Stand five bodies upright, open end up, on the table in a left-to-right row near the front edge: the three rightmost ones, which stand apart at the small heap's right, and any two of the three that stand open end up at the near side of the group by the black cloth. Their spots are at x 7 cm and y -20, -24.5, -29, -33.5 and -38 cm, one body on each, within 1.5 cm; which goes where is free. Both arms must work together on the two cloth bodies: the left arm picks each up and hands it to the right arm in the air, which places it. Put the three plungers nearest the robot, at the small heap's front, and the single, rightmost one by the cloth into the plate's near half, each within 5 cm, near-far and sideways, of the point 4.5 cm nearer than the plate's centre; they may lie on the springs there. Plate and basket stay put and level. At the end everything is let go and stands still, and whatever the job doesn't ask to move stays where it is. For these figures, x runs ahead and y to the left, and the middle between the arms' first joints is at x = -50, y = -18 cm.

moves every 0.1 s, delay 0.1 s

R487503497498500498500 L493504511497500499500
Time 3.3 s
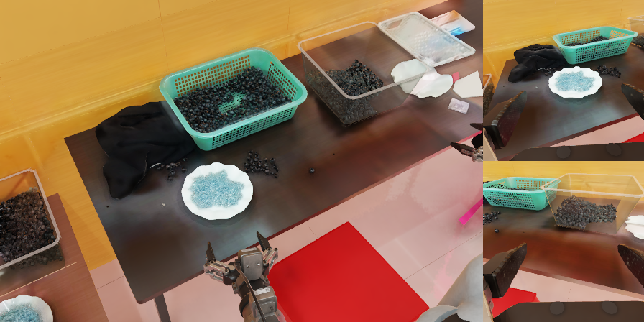C549 R645722467432525568571500571101e731731337 L499719385473524593596503527101e569733248

R475506494496499496500 L487509521493500498500
R465504491498498497460e515493522 L484509528493501498460e444489507
R465504491498498498460e517490524 L483509529495501498460e444483506
R464509487497497497460 L483513528494501499460
R465507490498498497460 L483513528494501498460
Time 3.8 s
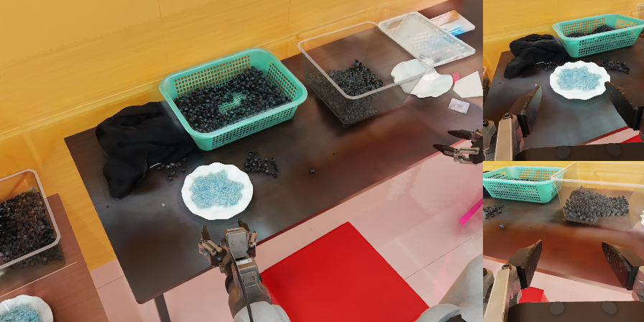C549 R631727464433534566570500571060e735730346 L491725397475535590596502526059e548729252

R464505491498499498468e505500533 L483511528495500498468e455483516
R464505491498499498481e507497537 L481510528496500499481e454477514
R463507489498497498493 L482513528495501499494
R463506490498498498500 L482513528495500498500
R465506492498499498500e503493550 L482512528495500498500e462478522
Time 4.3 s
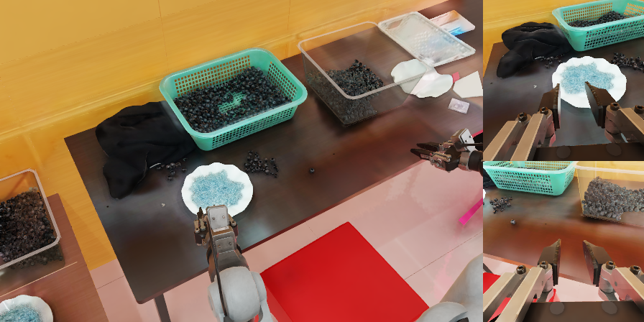C549 R616731461434539565570500571029e735731361 L483730410476542587597501525028e529723261

R465506490498498498500e499492551 L482511529495500499500e462473521
R465507491498498498500 L480513527494500500500
R465508492498498498500 L482513528495501499500
R465508493498498498500e482499548 L481511528496500498500e477489531
R465508493498498497500e480497549 L481511529496500498500e477484531
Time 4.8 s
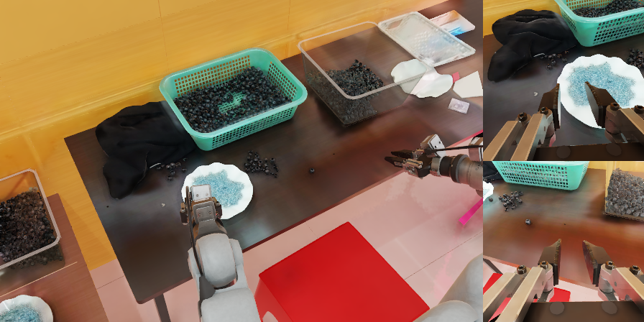C549 R599735457435544562569500572028e730731383 L475736424479550584597500525028e514716275

R466508494498499497500 L481512528495500499500
R465508494498499497500 L481512528494500499500
R465508494498498498500e469502536 L483513528494500499500e480479533
R467508496498498498500e470500533 L482512527494500499500
R480505499 L486507516497499500500
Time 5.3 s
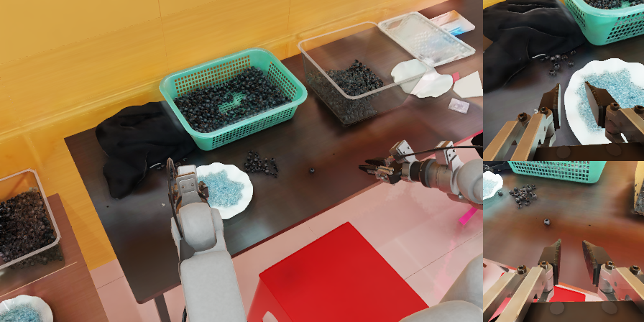C549 R583739454436550559568500574028e717732401 L467742438481558579597500524028e505709290

R482504499499500498500 L491506513497499499500
R482506499e480498519 L492509513496500498500e491484518
R480506497499499499500e482494521 L492507514496500499500
R488504501 L492504509
R490503502499500498500 L497502504
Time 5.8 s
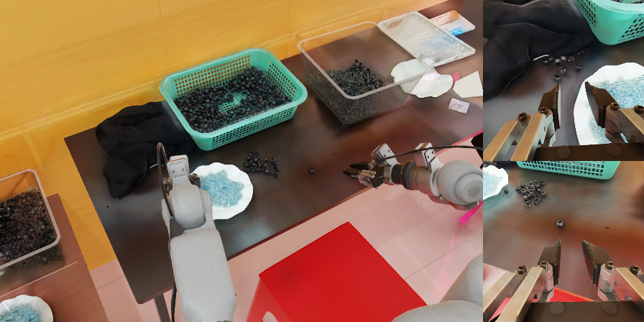C549 R573742453437553557567500574028e707732411 L463746445482563575597499524028e500702300

R491504502e490490517 L498501500e495485500
R491503502499500499500e494484521 Le493482499
R494503503 L497500499
R493503502499499499500
R493504501e494487515
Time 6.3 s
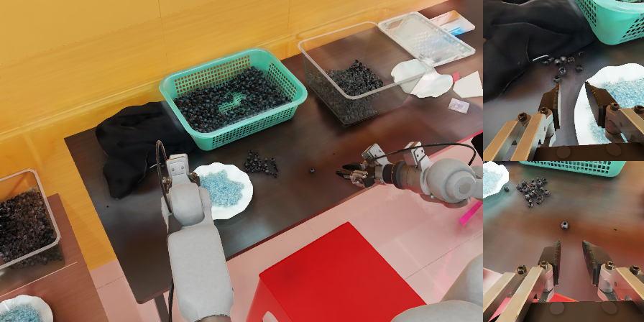C549 R569744453438555556567500574028e703729417 L463746446482564575597499524028e499698300

R493503502499500499500e494483519 Le495484499
R496501503 L500502499e494481499
R498500502 L497500498
Re500495505
Re500495504
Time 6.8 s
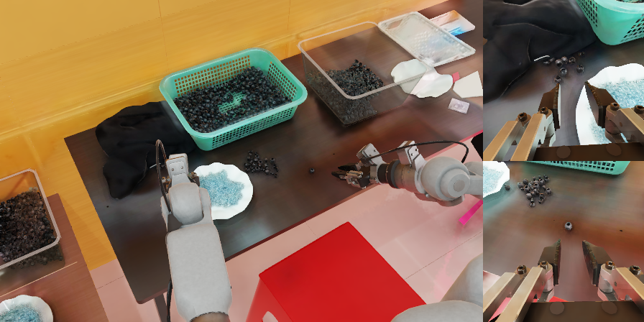C549 R567745453438556555567500575028e702725421 L462746446481564575597500524028e498695300

hold
hold
hold
hold
hold
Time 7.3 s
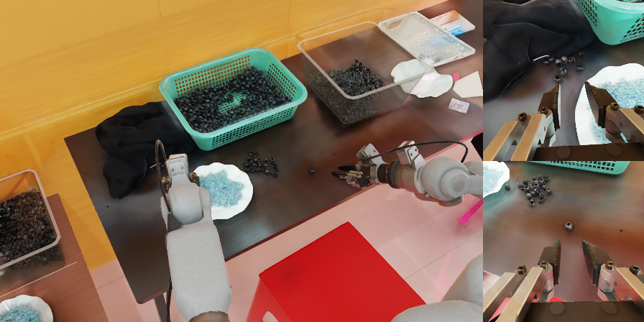C549 R567745453438556555567500575028e701724422 L463746446481564575597499524028e497694301

hold
R496500503497501497500 L501502511499498500500
R492501506494502493500 L502505522498495499500
R486497512493503493500e467487522 L507506530498495498500
R484498516493503493500e468479526 L504505530498495499500e500498534
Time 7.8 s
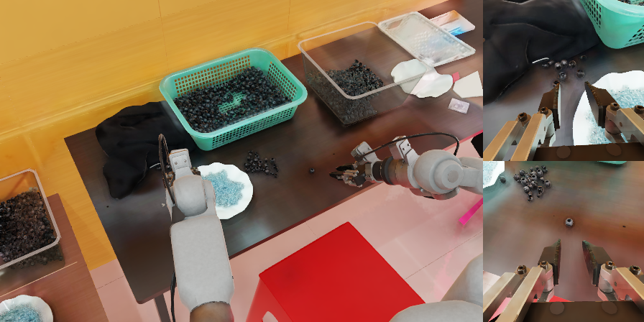C549 R565747454444564552568501573028e695724425 L463748451478565573596499529028e498696307

R484499518494503493500 L502506529499495500500e500493533
R484501516494503493500 L501507528498496500500
R490501510497502496500e483479516 L502506517
R491500510497502497500e488474517 L501504514499498500500
R493503509496501495500 L499507514499497500500e501492518
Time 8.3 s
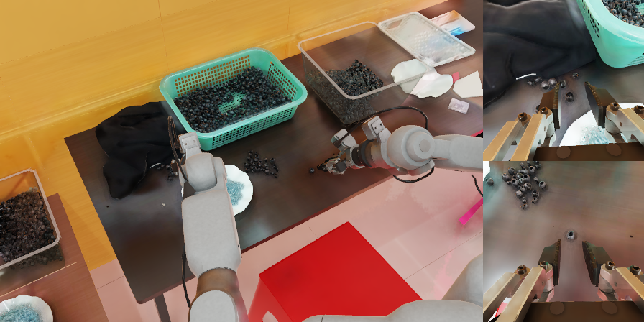C549 R558747460453575547571501570028e681715434 L464750463474567569593499536028e499696321

R491502510497501495500 L504508517499497499500e501489520
R494502507498501497500e490479511 L499504510
R496503504497501498500e494474513 L499504507
R499502506498501497500 L499506506499498500500
R498503505498501497500 L501506507e500490511
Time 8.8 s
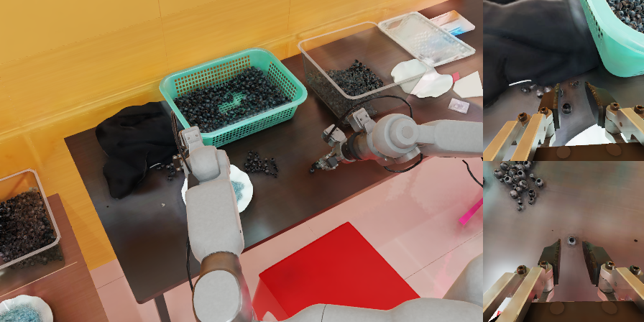C549 R555749463459581542573501569028e675705440 L464754469471568567592500540028e500693328

R497504502498501497500e493480508 L502505507e500487511
R497503502498501498500e495475510 L498504505499499501500
R498501505499500498500 L500506506
R499502504 L502504506499499500500
R499502501e497487504 L500503502e500493505
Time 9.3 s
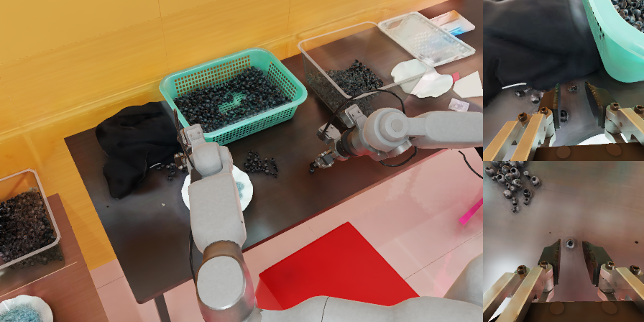C549 R554751464463584540574500568028e673698442 L464755472470569566591500542028e500691332

R499501498e498487504 Le499492502
R501499501
hold
hold
hold
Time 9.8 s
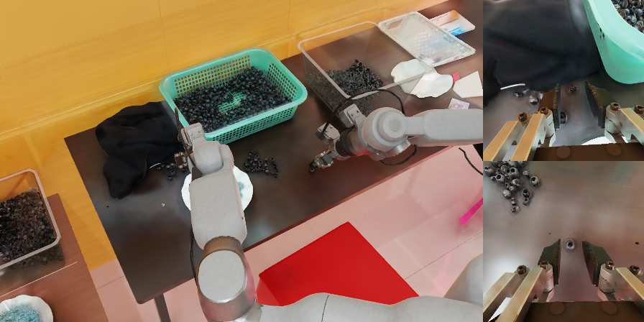C549 R554751464463584540574500568028e673695443 L464756472470569566591500542028e500689334

hold
R499507500500500500490 L500507501500500500487
R499515501500500499490 L499512504500500500487
R500519501499501499493e498491503 L500515504500500500491
R499517500e499486504 L501513504
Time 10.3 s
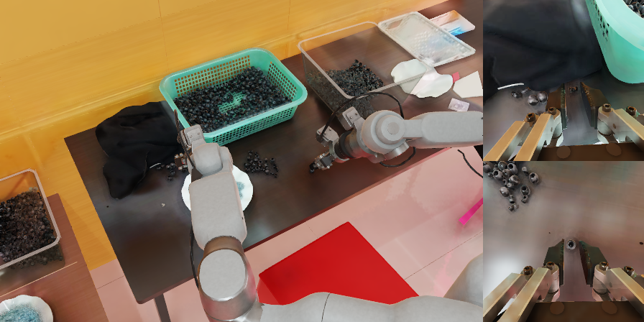C549 R553756463463584539573501568019e672695443 L464759473470569566591500542016e501690335

R501509504 L500510502e501495506
R501506504 L501507502e500492506
R500503503 L499502502
R500503502e499486503 L500500502
R500502502500500500489e499483504 L501500502500500500485
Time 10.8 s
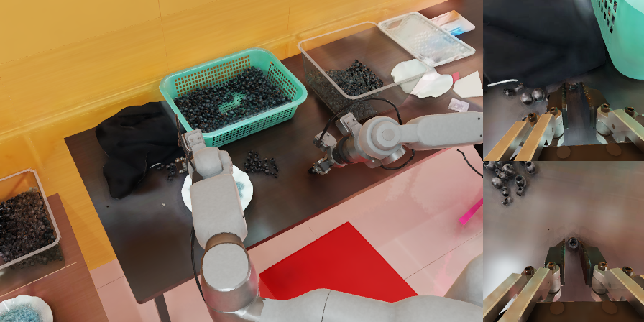C549 R553759464463584539574501568019e672692444 L463762474469569566591500542016e501689337

R501499504501500500489 L501500502500500500485
R501499504501500500493 L501499502500500500492
L501499501500500500493e499493502
R501492500 L502491498500500500493e497489497
R501483499 L502484494
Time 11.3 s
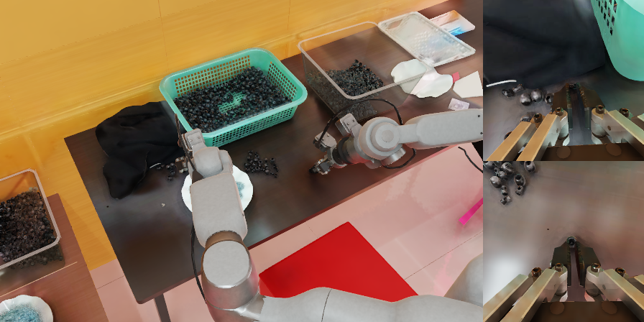C549 R554759464464584539574500568010e672688445 L463762474469569565590500543009e501688337

R499485499 L503487496
R498492499e499490502 L503495500
Re499492501 L503499501
L502500501
L502499501
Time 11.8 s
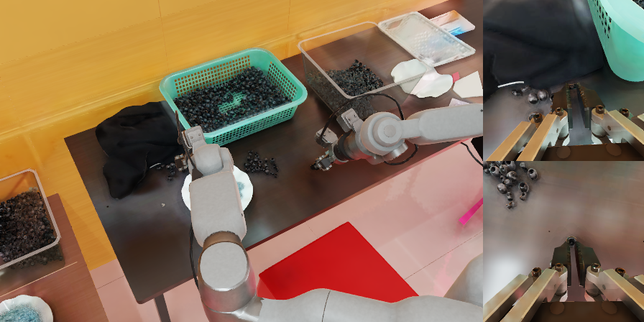C549 R554755464464584540574500568010e672686445 L463759472469569565590500543009e500686335

L502499501
hold
hold
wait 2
R509493503 L505492493498500498493
R519486506 L508484486496500497493
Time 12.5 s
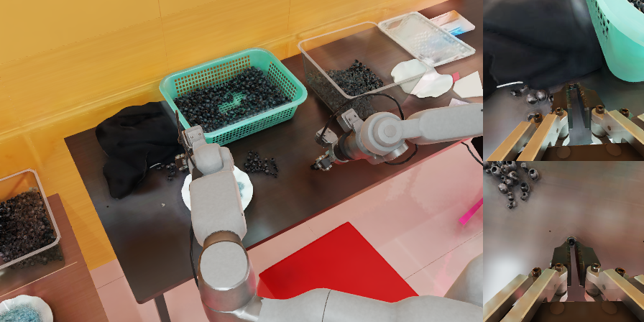C549 R554754464463584540573500568010e673685445 L465758472470570565590500543009e500685334

R525485511 L510480482496500498493
R527489511 L513483479496501498493
R529495511e530487498 L517490477496501498493e493482483
R529496512e530486497 L516491476496500499493e494480484
R530498513 L516494475495501499493
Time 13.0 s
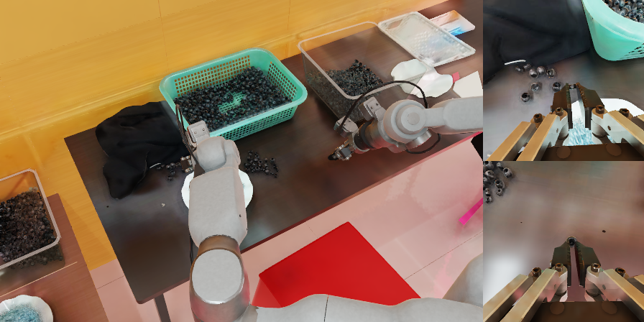C549 R568750469463584539573500568010e686680445 L471752461473576559590499543009e497679327

R530500513 L517496475495501498493
R530501513 L516497475496500498493
R530502513 L518497476496500498493
R530503513e527489491 L518498476496501498493e497483486
R530504512e525488491 L517498477496501499493e498480487
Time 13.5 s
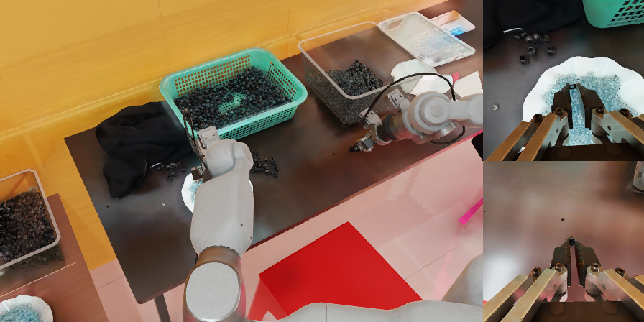C549 R583750476463584539573501568010e701678441 L480751448476582552590499543009e495675319

R519502508 L508499484
R515503507 L508501487498500499493
R515504506 L509502485498500498493
R519505509e512491494 L508502485497500499493e500486494
R512505504e507489497 L506501490e500483498
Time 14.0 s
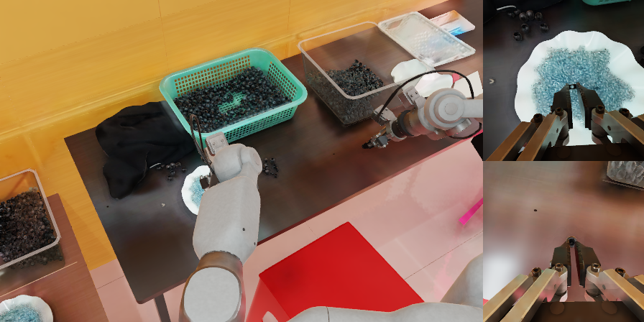C549 R593751481463584540573500568010e710675438 L486751440479585548591499542009e494670315

R509504504 L503501493498500500493
R507504504 L504503493
R507505503 L503504493498500499493
R507506503e502492499 L503503494e501487502
R507507503e501490499 L502503495498500500493e502483503
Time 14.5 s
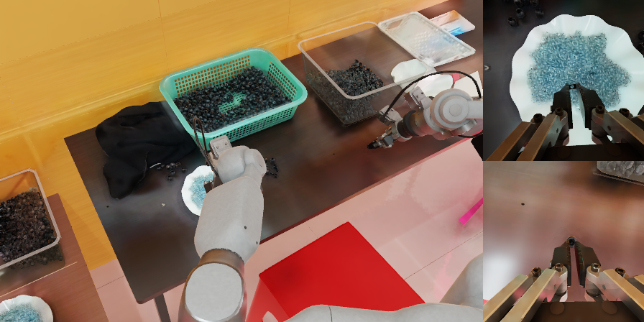C549 R597753482463584540573500568010e713672436 L488752436480587545591499542009e494665314

R507504505 L501502494
R506503505 L502502495498500500493
R504502504 L501502497
R502501503 Le501494501
R501501502 Le501494501
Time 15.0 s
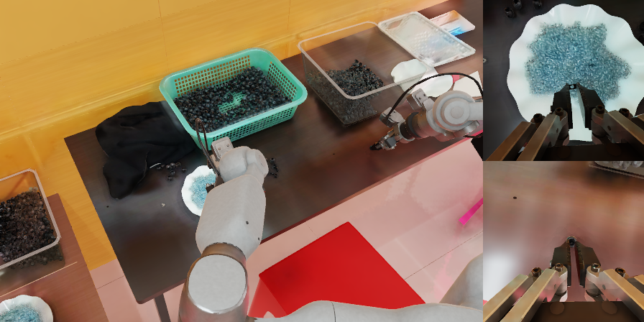C549 R599755483463584539573500568010e714670436 L490753434480588543591500542009e495661315

R501501501 L498499500
R501501501
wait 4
R501505501 L499504500
R501508501 L499507499
R500509499 L499509498
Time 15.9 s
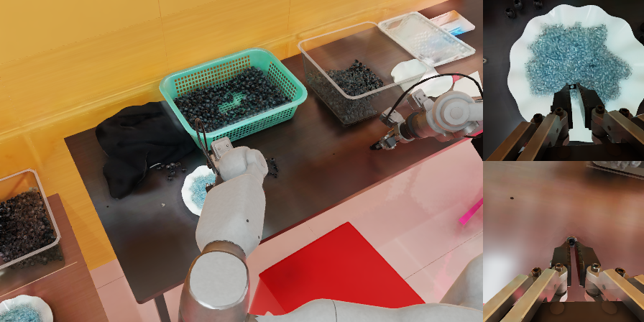C549 R599757484463584540574500568010e714670436 L489754435480588543591500542009e495660316

R499507499 L500508498e501492503
R499505499e496492502 L500506499e502488504
R500503499e496489502 L499502499
R499499500500500500511 L499500499500500500514
R499500500500500500511 L499500500500500500506
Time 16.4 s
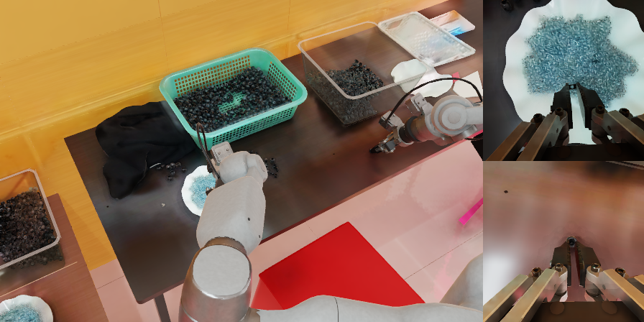C549 R600759484463584540574500568011e713668436 L489757434480588543591500542009e495658317

R499499499500500500509 Le502491502
Le502491502
R499490500 L499491500
R499482499 L500483500
R492478495503497504500 L496481506501493497500
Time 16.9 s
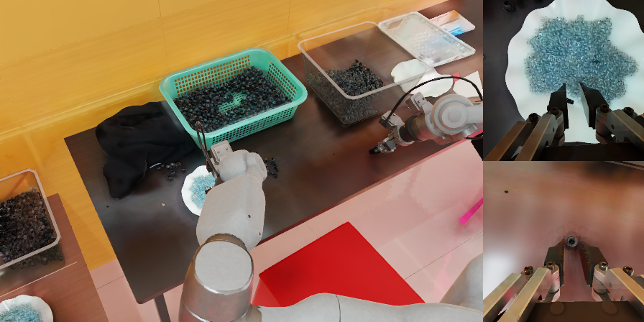C549 R600756484464584540574500568020e713667436 L489754434480588542590500543015e496655319

R485479490505493507500e509491495 L492484510501486494500
R481486483505492507506e505493497 L483488517500484494513e506488523
R480489482505493506506 L477491522500484495513e507490528
R479494478504493505500 L471495523500484496509
R479496478504494505500 L471499523500484495500
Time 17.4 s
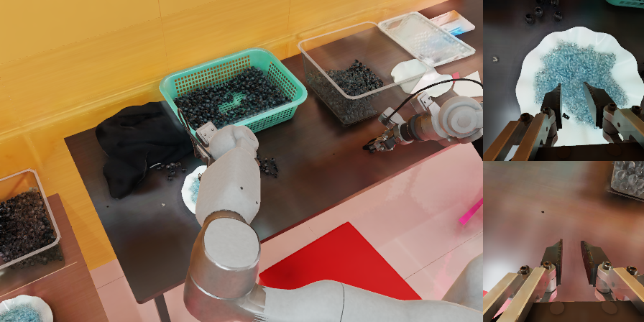C549 R591748478451576542566501575025e715665435 L483749441480590538577491563026e498653326

R478498477503494505500 L472501523500484494500
R477499477503493505500 L472501524500484495500
R477499478504493505500 L472503523500484495500e507525529
R479500478503494505500 L474503522500485495500e507531528
R487501484501496503500e497510502 L485503515501490496500
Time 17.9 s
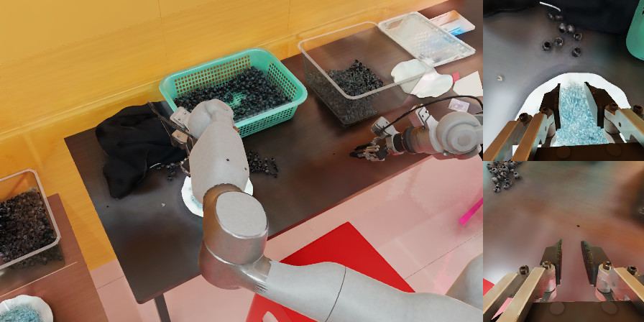C549 R579745468438566542557501582025e712667436 L470750453480593530554485583027e502660342

R490501487501497502500e498510501 L488503514501491497500
R488499488502497503500 L488503514501490497500
R487500487502496503500 L487503513500491497500e509522520
R490501489502497503500 L488502510500493498500e508524515
R493501491502497503500 L495504511502493497500
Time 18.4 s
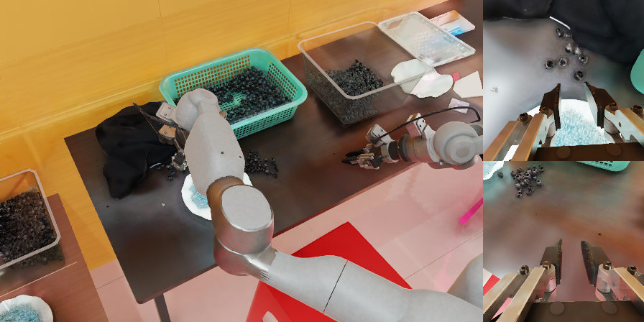C549 R574745464433562541553501585025e711670437 L465752458480594527542483589027e506668351

R494503491501497502500 L497504508501494498500
R494502492501497502500 L497503507500494498500
R494501492501497502500 L496502507500494498500e509514513
R495502492501497502500 L496502507501494499500e509517512
R494502492502497502500 L500504508502494497500
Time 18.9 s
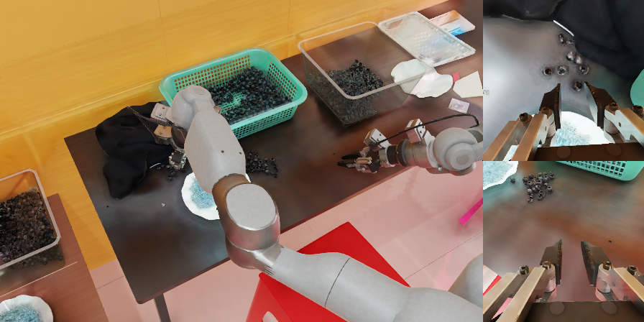C549 R570744461428557540548500587025e710671438 L463754461482595526530481593027e510674357

R497503494 L500501506501497499500
R499502496 L499498504
R500501498 L499497503
R500501498 L499497503
R500501498 L500497503
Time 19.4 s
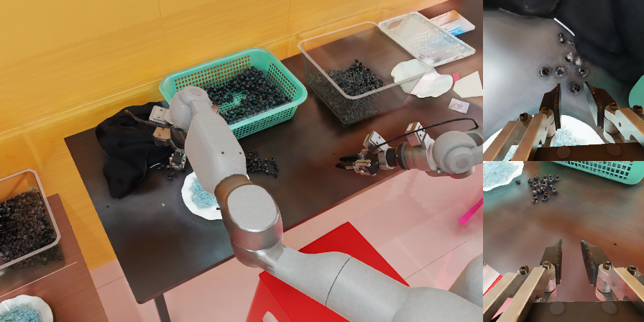C549 R569745460427556540547499588025e710672438 L463755461482595525527480594027e511677359

R500501498 L501497503
R500501498 L500497503
L501498502
hold
hold
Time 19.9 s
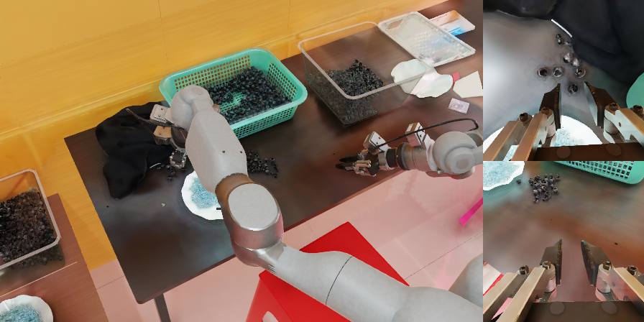C549 R569745459427556539547499588025e710672438 L463755462482595526527480594027e511677359

hold
hold
L501505501500500500491
L503511502500500500491
L504515502499500500493
L504515501e505516504
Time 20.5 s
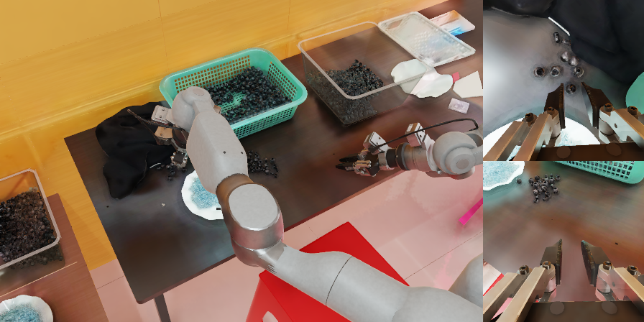C549 R569745459427556539547499588025e710672438 L464757463482595526527479594019e512677359

L502510500e504516502
L506509501
L503505501
L502504500
L501503500500500499490
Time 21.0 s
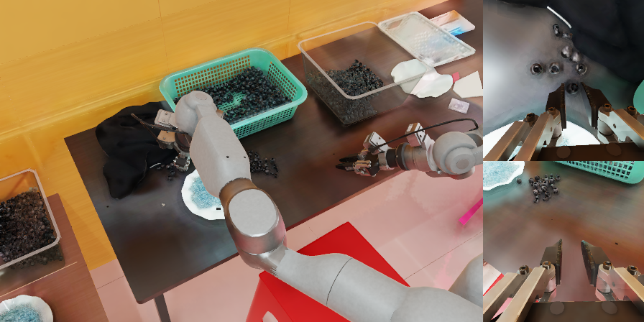C549 R569745459427556539547499588025e710672438 L465760463482595526527480594018e513682361

L500503500500500499490
L500502500500500500494
hold
R496499497501497502500 L499493498
R491498494503495504500 L496485495
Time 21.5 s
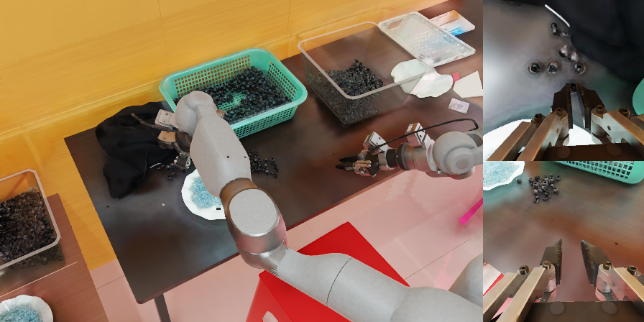C549 R568744458425555538545500589025e709672438 L465760463482595525527480594009e512682359

R490500495504495504500 L501480495500508500500e491500487
R488501493503495504500 L509481496501516500500e487501482
R487501493503496504500 L521486494502518499500
R486501493503496503500 L526489491500519500500
R486501493502496503500 L533490491500520500500
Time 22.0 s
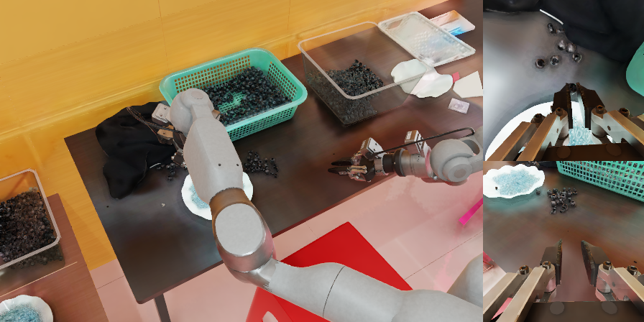C549 R562744454419547534538497593025e708674439 L469753460489595530545478587009e507678352

R486499494503496503500e494510502 L527490484498520503500e494420484
R486500494503496503500e494511502 L525493478497519503500
R485499493502496503500 L526495476497519503500e506437489
R485499494502496503500 L527496479497518502500
R485499494503496504500 L528496482497518501500
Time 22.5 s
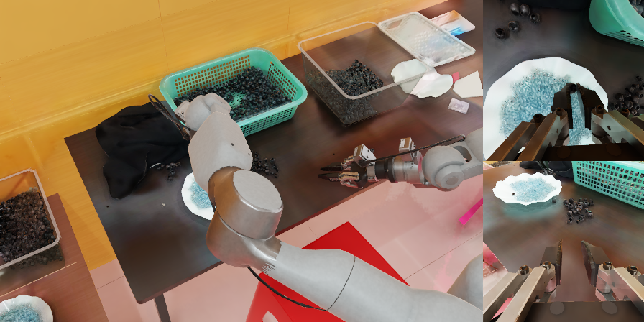C549 R554743449413540529529495596025e703678440 L487749454499594534573477565009e508647347

R485500495503497504500 L530496484497518501500
R486501494503497503500 L525496482497516502500
R486501494503496503500 L523497482497515502500
R485501495502496503500 L528497484498516501500e512482499
R485502496502496503500e491512501 L531497486499517501500
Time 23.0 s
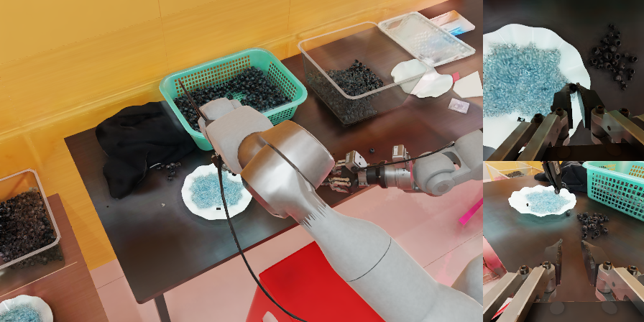C549 R547742445409533524523492597025e698681442 L502747449507595531588479542009e519628351

R485501496503496503500e491513501 L534497488500517500500
R485501497503497503500 L535497489500517499500
R485501497503497503500 L532497491500515499500
R490501499502498502500 L521497494500510500500e513488505
R493502501502498502500 L517498496500509500500e516487508
